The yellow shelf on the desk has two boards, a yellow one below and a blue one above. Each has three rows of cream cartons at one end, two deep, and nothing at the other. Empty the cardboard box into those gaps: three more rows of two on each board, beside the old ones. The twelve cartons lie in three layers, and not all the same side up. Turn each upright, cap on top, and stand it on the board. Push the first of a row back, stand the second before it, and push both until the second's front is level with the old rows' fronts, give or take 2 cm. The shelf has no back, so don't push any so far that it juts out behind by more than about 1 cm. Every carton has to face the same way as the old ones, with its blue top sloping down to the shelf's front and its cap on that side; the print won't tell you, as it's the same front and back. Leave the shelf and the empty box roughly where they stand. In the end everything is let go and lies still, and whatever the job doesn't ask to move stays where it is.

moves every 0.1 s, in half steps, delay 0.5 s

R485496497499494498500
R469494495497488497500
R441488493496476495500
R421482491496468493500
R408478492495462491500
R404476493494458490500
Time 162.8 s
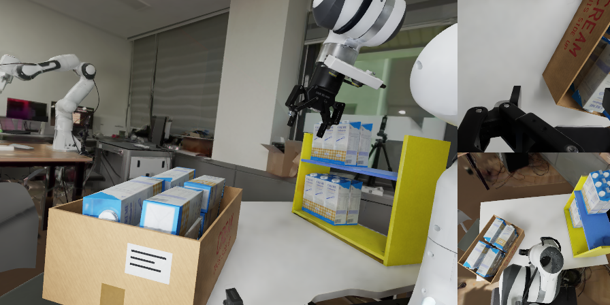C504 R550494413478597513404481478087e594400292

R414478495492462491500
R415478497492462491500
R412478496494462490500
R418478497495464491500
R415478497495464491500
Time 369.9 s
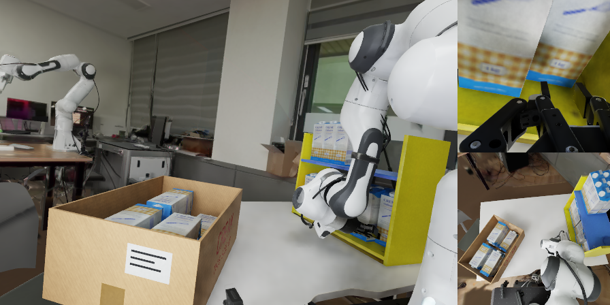C504 R640572464590535527537474411033e593442395

R416452480502526514540
R417450484499530517540
R434456491499528517540
R436458497499532517540
R435462498499534520532
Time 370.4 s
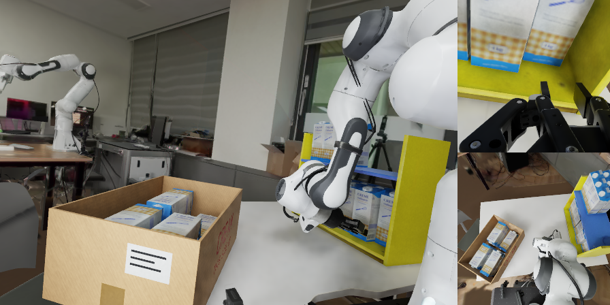C504 R625568457590537521532475409033e587437393

R442468500499532517523
R435468501499532520513
R432468498500534521500
R442474500501532520500
R438472501503532521500
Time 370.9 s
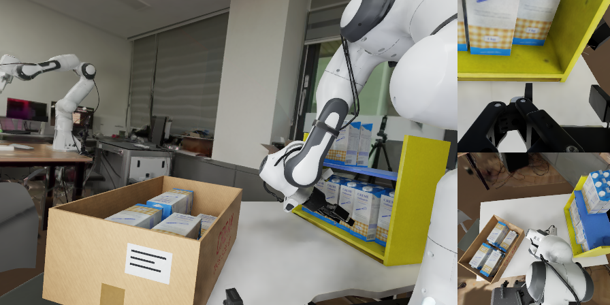C504 R609560453588547505517478404069e583430389

R433470499503536521500
R443474502503532519500e496498498
R436472502506534519500e496498498
R431472499507536520500
R438474501506532516500
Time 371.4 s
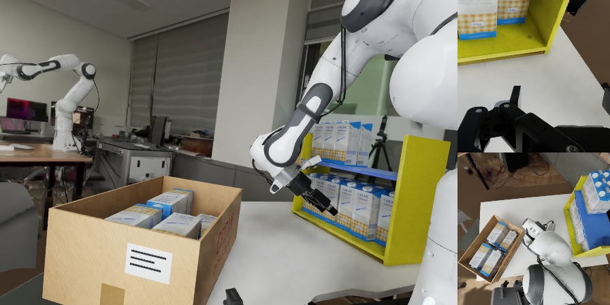C504 R594554451580558488500480402087e581428387

R432472501509534516500
R428472499510538518500
R439476500510534515500
R436474500510536515500
R431474499512540516500
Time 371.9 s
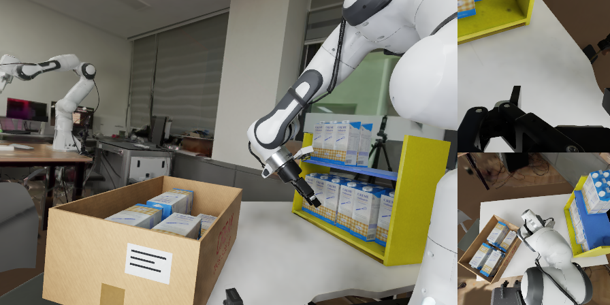C504 R581549448567570475483481403087e581426386

R442478500510534515500
R436478502513536515500
R430478502516538518500
R440484507516534515500
R434484507517536517500e500480482
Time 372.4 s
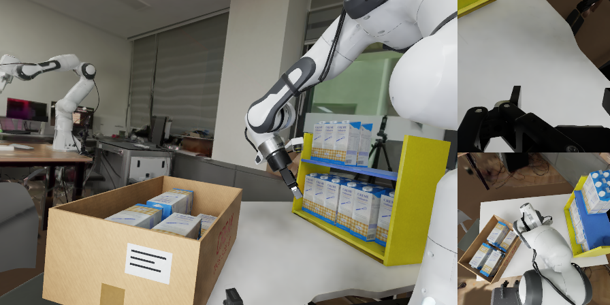C504 R566545446553578467467483407087e580424384

R429484503520538517500e496476477
R442488503517534514500
R438486498520534511500
R429484498520536511500
R442488497519532510500
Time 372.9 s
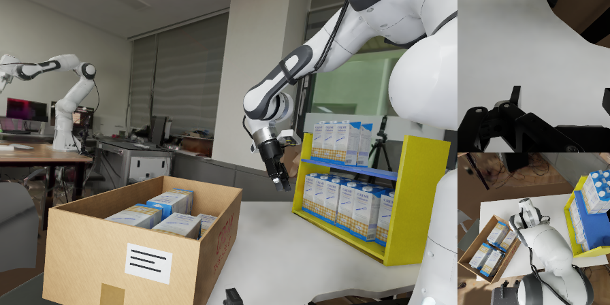C504 R552541444537585463451484415087e580421382

R438486496519534510500
R432486495522536510500
R445488497521532509500
R439488497521534509500
R434488497523536509500
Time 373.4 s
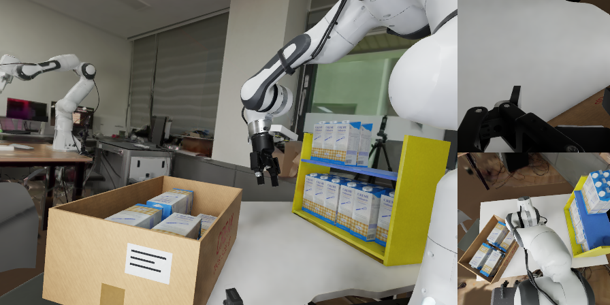C504 R537538444521591465435486425087e579417378

R445490500521532509500
R439488497522534507500
R432488498525536507500
R443490499522532504500
R436490497522532504500
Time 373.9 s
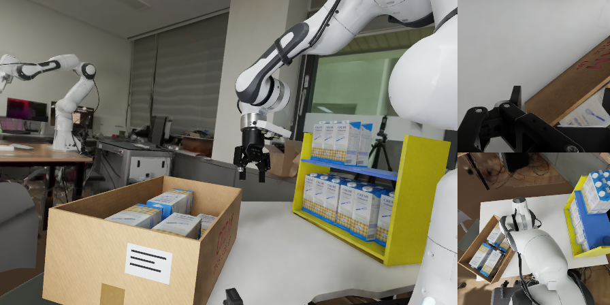C504 R523536442508596473423488437087e578413374

R429488498525536505500
R442490500522532504500e471484470
R436490500524532503500
R433492502527536503500
R447492506523530502500
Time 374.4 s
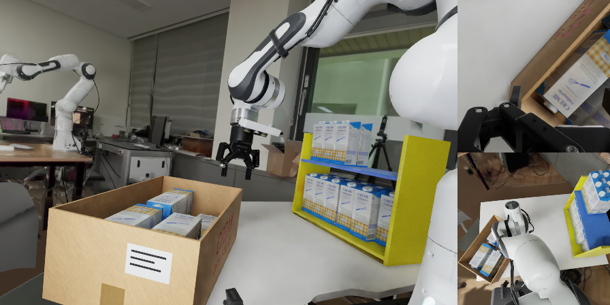C504 R510535440499599484413491452087e575410369

R443494504526532499500
R438496508528534499500
R448496510526530499500
R440498507526530499500
R433498508527534498500
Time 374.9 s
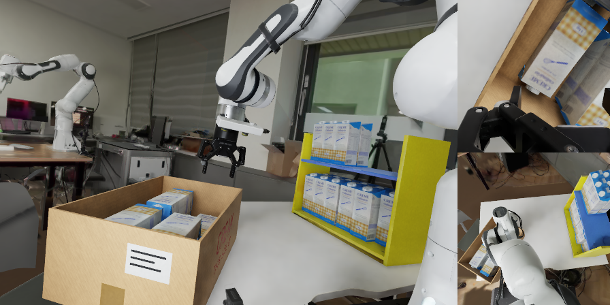C504 R495535438493600498405493468087e569408365

R445498513524528498500
R432500514524530498500
R422502517527532498500
R432504522521528497500
R432530519520526496500
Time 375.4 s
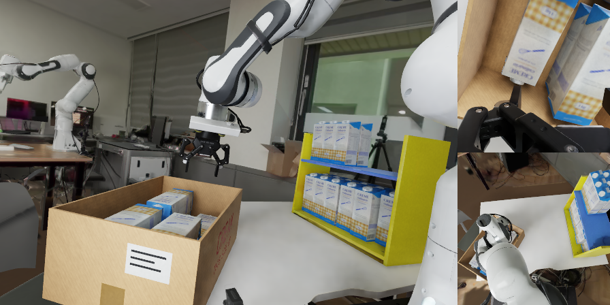C504 R482535436494599513401496486087e562408362

R439552521519526494500
R443564526519526491500
R458572525515520493500
R471568528510514494500
R485560532506508495500
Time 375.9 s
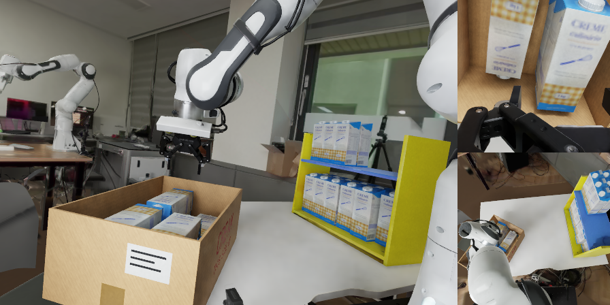C504 R470533433498596527400497503087e554409360

R493552532506506495500
R495542531505504496500e469532516
R494538526506504498500
R491534523506502498500
R487534522
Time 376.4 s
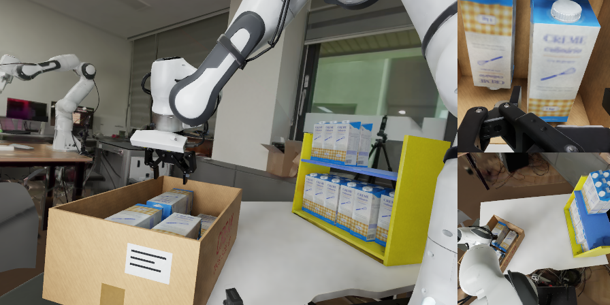C504 R462542431504594534401499514087e545415362

R487534522
R487534522
R488528523
R488524523
R487520525
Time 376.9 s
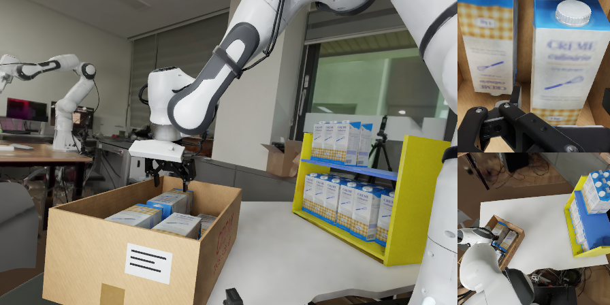C504 R463548432507594535401501516087e542418363

R488518523
R488516523
R490516519
R493512514
R494506508
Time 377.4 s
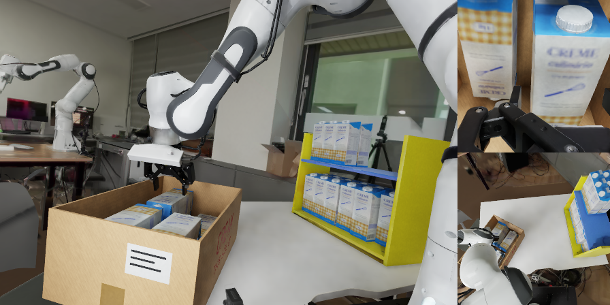C504 R463550432507594535401501517087e541419363

R497500503
hold
R502496499
R503496497
R504498499
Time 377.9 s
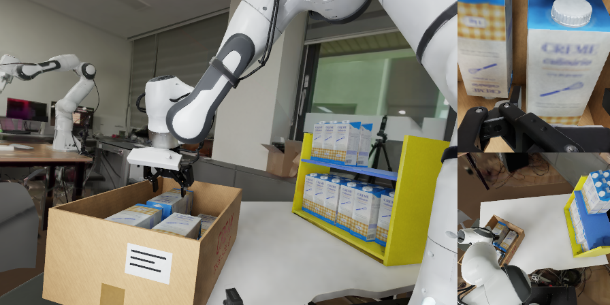C504 R461552435507593536401501516087e539421365

R506498498
R506498498
R503498497
R503498497
R503498497
R503498497
R505498496
R505498496
R503498497
R503498497
R503496497
R503496497
R500506503
R494516508500502500500
R495532515
R494548521
R492566528
R488576535
R483576536
R480570535
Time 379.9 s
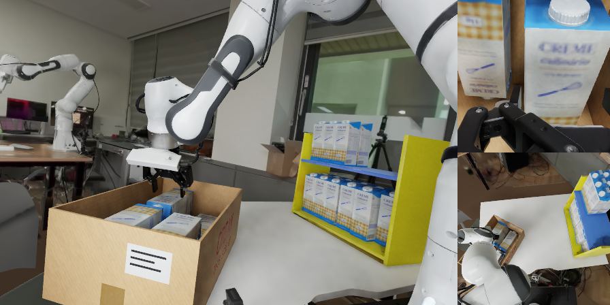C504 R461553435507593537401500517087e539422365

R478552530
R477536522
R476522518501500504460
R479516515501500504460
R481514514501500502460
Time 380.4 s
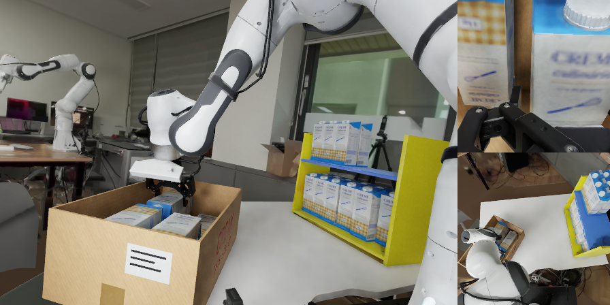C504 R464561438508593536402502518087e537426368

R488518513500500500460
R491520513500500500460
R491520513500500500460
R491520513500500500460
R491520513500500500460
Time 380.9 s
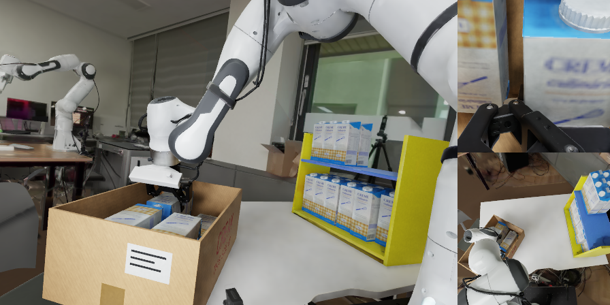C504 R462564439507593536402500517073e536429370

R491520513
R491520513
R491520513
R491520513
R497488508
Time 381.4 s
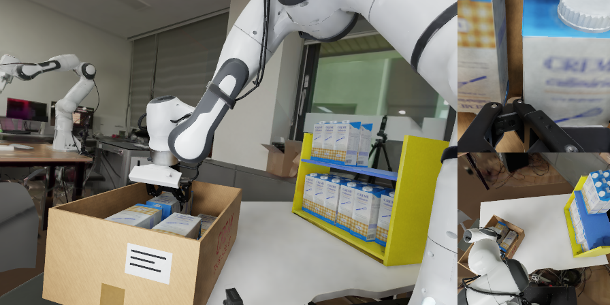C504 R462564439507593536402500517069e536429370

R500456503
R501422502
R501386502
R501354502
R504330502
R508358501
R514360498
R519362494496494498490
R529350496489490499490
R538336499483486502490
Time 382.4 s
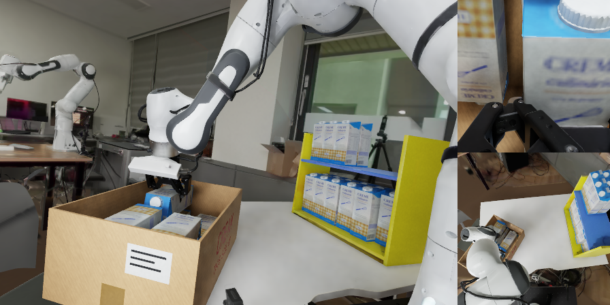C504 R461556440506593536402500519068e538426368

R534364500487488500490
R552368500479482503490
R564374495469474503490
R580374494460468503490
R588370501457464503490
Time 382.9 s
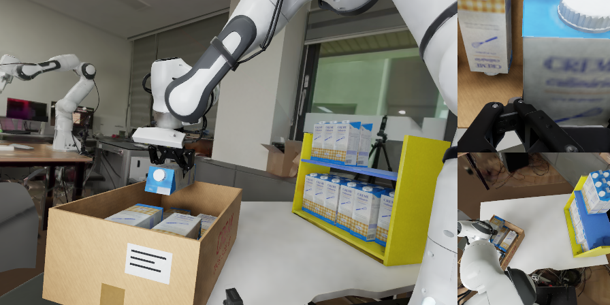C504 R462537440506594534401500517068e545416363

R591376501459460501490
R584384499457458503490
R575396498460458503490
R571406499460458503490e519498507
R545422500470468505490
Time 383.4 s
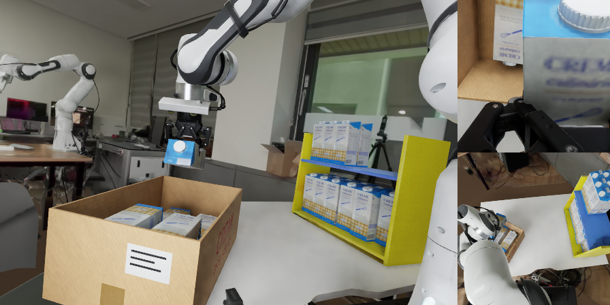C504 R473520441502599516400501506068e555409360

R545428503471468504490
R549434505467464502490
R539442506473470502490
R546448513470470502490
R556454515469468501490
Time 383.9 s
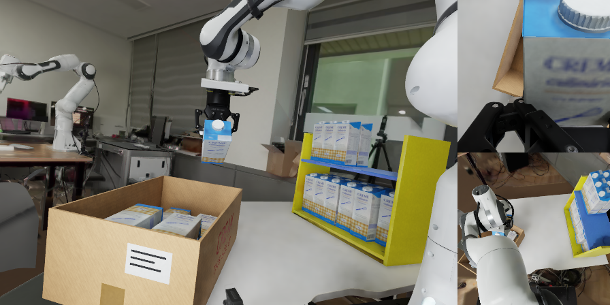C504 R493508441506599490401504484067e563406359

R546458513473472502490
R557462520473468499490
R566466522473464497490
R558464518478468496490
R564470519478468496490
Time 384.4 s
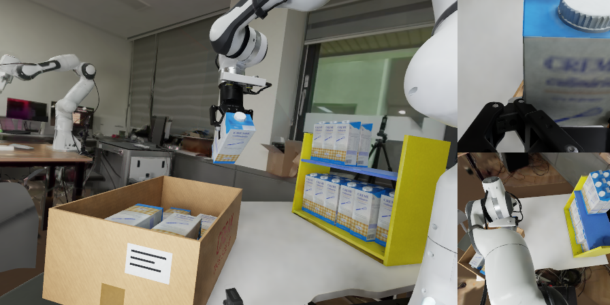C504 R505504441513596476406504467067e564408363

R570472516476466494490
R563472514479468494490
R570478516478468493490
R574482515477466491490
R570480514479468491490
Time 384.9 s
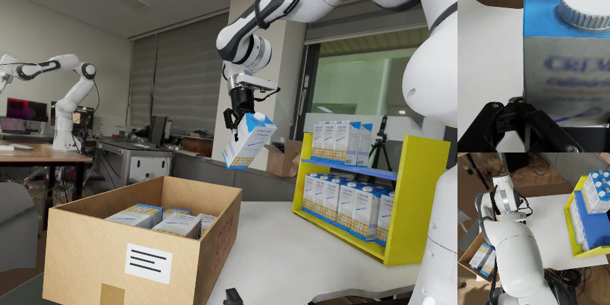C504 R518504442524590464413503450067e564412369

R576486514478466490490
R580488513480466489490
R576488511480468489490
R582492509480466489490
R586496505481466487490
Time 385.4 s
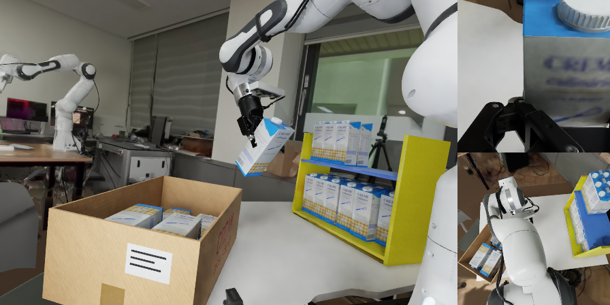C504 R532507444538583460425503434067e564415373

R586498502483466486490
R588502504483466486490
R587506506485464486490
R587510509487464488490
R587514509488464486490
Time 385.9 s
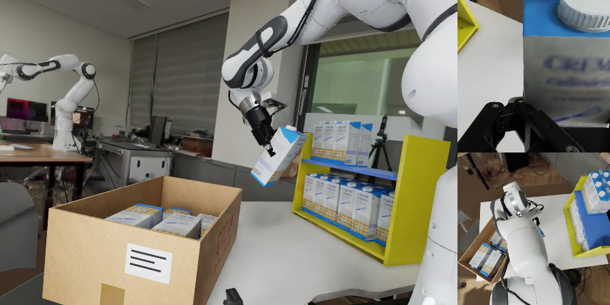C504 R546512446553575461439502421067e564418376

R589514508488464486490
R590514507490464485490
R565498505491472489490
R565498505492472491490
R570498508492470488490
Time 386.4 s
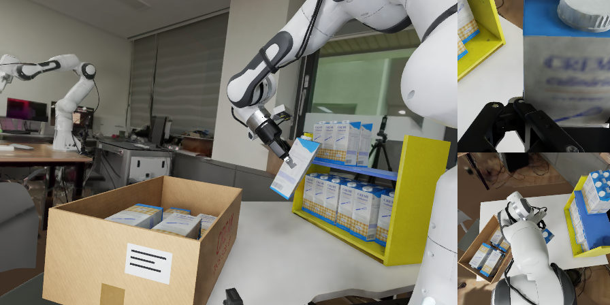C504 R562519448568566468456501410067e565419377

R581504512494466487490e504478478
R569494506494474490490e504478478
R569496504494474487490
R569494506495470485490
R574498510496466483490
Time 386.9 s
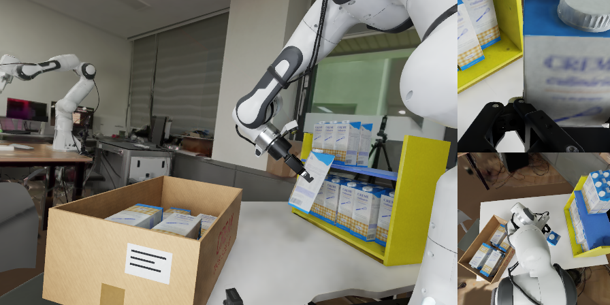C504 R575528449578558478473500404067e567419378

R560490509495472485490
R563494506498474486490
R567498511500472484490
R576506514501470483490
R563500512501476486490
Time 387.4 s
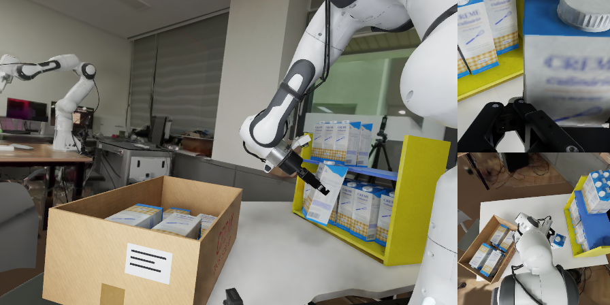C504 R589537450585552491489500401067e568419378

R566506512503476485490
R568508515504474483490
R573512517506472482490
R563506514504478486490
R557504514504482486490
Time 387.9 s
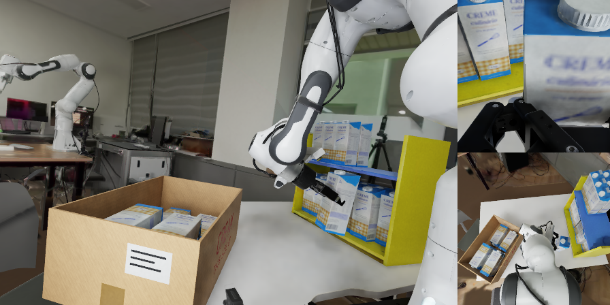C504 R601544451589545506507498400067e569419379

R548496516505484488490
R543490519506486489490
R537486518505488490490
R533484517505490490490
R528480518503492492490
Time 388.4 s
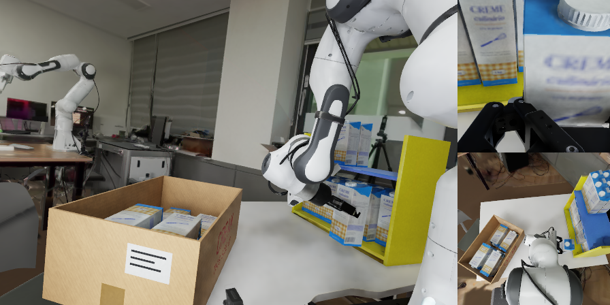C504 R613552452590537521523498403067e571422382

R527478516505492493490
R524478516505494493490
R526476515505494493490
R526478515505494493490
R522474513505496493490
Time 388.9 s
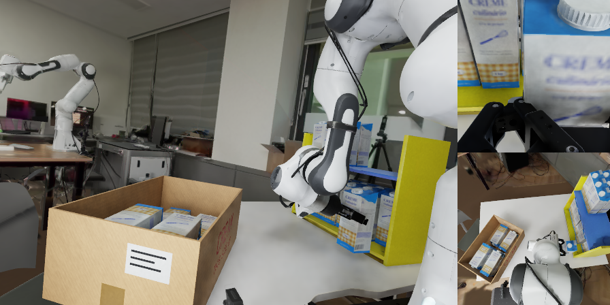C504 R619556452590533529532498405067e572425384

R518472511505498493490
R513468512505500496490
R510466512505502496490
R512464514505502496490
R512464514505502496490
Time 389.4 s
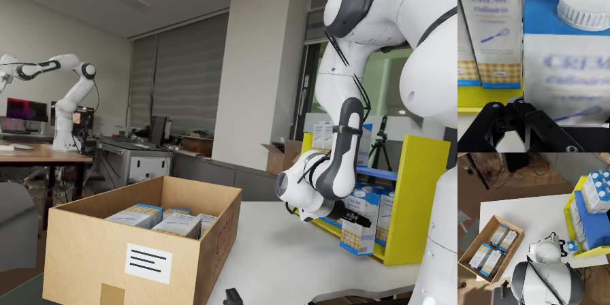C504 R622558453589532534536497407067e572427386

R509464513503502495490
R508468512
R504474507
R500484503
R497494500
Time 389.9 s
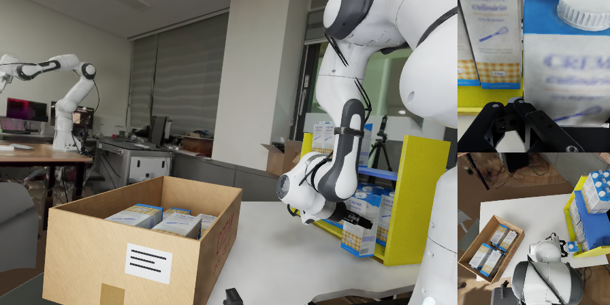C504 R623559453589531534537498407067e572427386

R497500497
R496504495
R498504494
R499504496
R500504494
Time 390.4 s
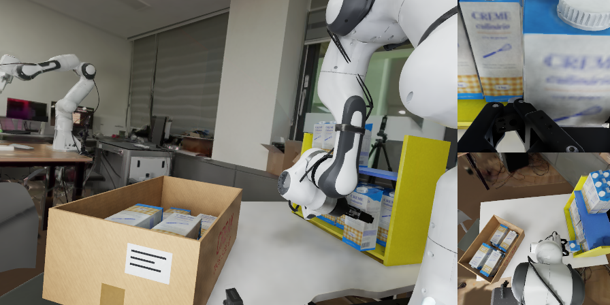C504 R624554455589529534536500407067e573425385

R502504496
R502502496
hold
hold
hold
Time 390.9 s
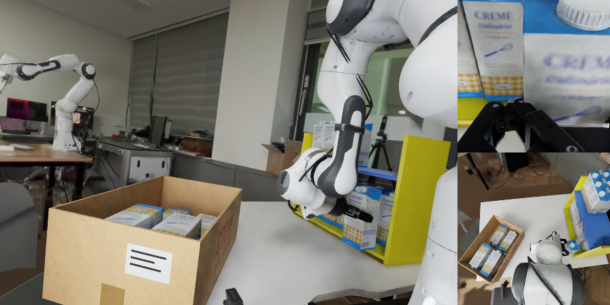C504 R624554455589529535537498407067e573425385

hold
R518500508
R536500517
R560500530
R579498545502498499490
R581502551
R576512551
R563524546500494503490
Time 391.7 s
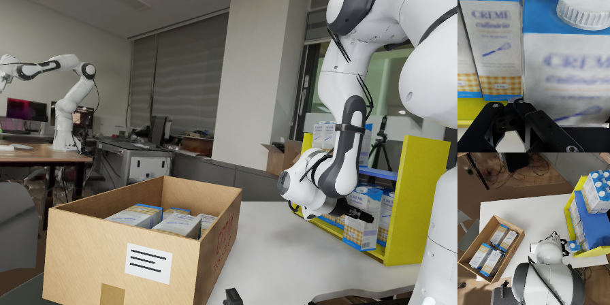C504 R625554454590529534536498407067e574425385

R552532542498494504490
R534542537498494504490
R520548533498494504490
R508544528500494503490
R504544526500494503490
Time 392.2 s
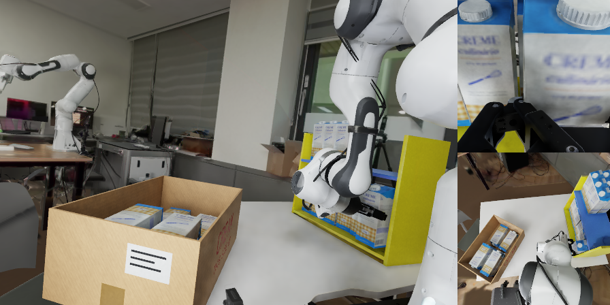C504 R638551458591526533534498406067e579426386

R502542524500494503490
R501540523501494502490
R501534523503494503490
R499534520503494503490
R499538517501494504490
